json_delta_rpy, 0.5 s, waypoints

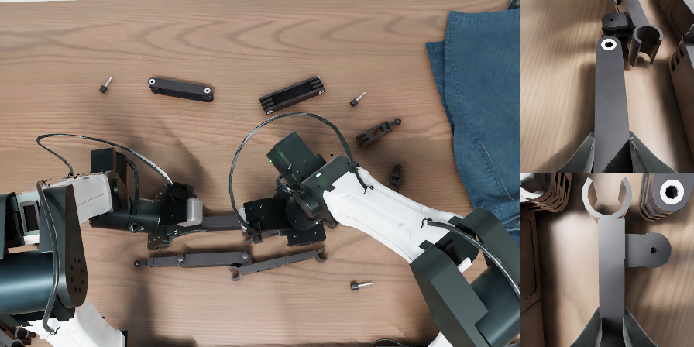R 240 -8 33, -5 31 -95, 98 18 1, 11. L 254 141 25, 1 -81 -59, -100 -2 1, 19. Camera 30 19 907, 34 1 -94, -2 -100 -2

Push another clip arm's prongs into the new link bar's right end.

{"right": {"position": {"x": 3.4, "y": 13.4, "z": -0.6}, "rotation": {"roll": 0.9, "pitch": 0.0, "yaw": 0.2}, "grip": 0.00}, "left": {"position": {"x": 0.0, "y": -0.1, "z": 0.0}, "grip": 0.12}}
